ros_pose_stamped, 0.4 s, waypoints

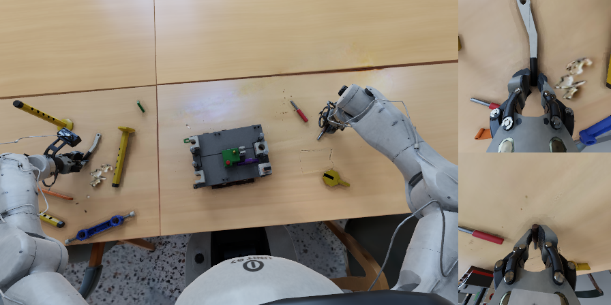R 497 -381 15, 6 -5 -100, -64 -76 0, 12. L 443 577 13, 28 -20 -94, -58 -82 0, 14. Camera 238 32 909, 20 -2 -98, -9 -100 0
right_pose: {position: {x: 0.4973, y: -0.3813, z: 0.0151}, orientation: {x: 0.939, y: -0.343, z: 0.038, w: 0.011}}
right_gripper: {position: 0.0119}
left_pose: {position: {x: 0.4433, y: 0.5772, z: 0.0125}, orientation: {x: 0.939, y: -0.298, z: 0.164, w: 0.053}}
left_gripper: {position: 0.0138}

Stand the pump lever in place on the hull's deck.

right_pose: {position: {x: 0.4971, y: -0.3816, z: 0.0151}, orientation: {x: 0.938, y: -0.343, z: 0.038, w: 0.012}}
right_gripper: {position: 0.0000}
left_pose: {position: {x: 0.4445, y: 0.5772, z: 0.0136}, orientation: {x: 0.939, y: -0.298, z: 0.164, w: 0.056}}
left_gripper: {position: 0.0000}
